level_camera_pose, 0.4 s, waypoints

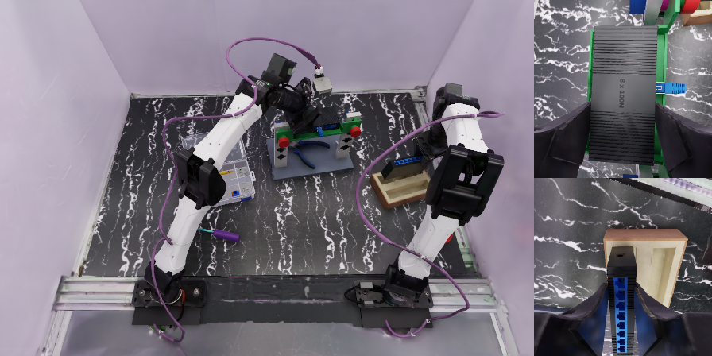R 452 831 558, 27 96 10, 29 2 -96, 27. L 105 737 640, 76 61 21, 21 7 -97, 67. Camera 939, -2 86 51, 100 2 0
R613708390527596510529502404027 L526684410576561521521507403067

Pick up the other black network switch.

R612707388526596508529500404013 L527685410576561521521507403050
